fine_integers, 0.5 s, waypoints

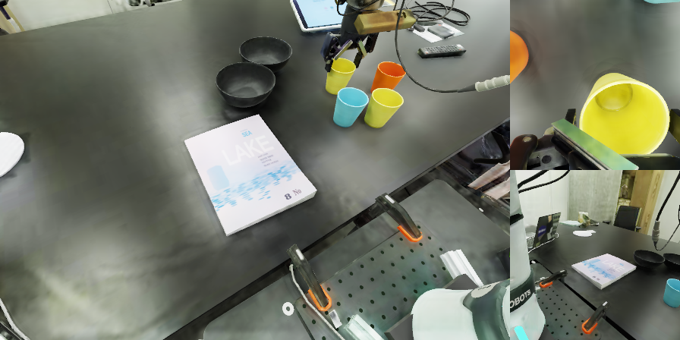R 602 -278 73, 0 0 -100, 20 98 0, 88. Camera 139 273 483, 50 -30 -81, -47 -88 3
60167,-27798,7307,-3169,-31238,31,8780

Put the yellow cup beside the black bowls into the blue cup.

60169,-27800,7297,-3182,-31238,34,4851
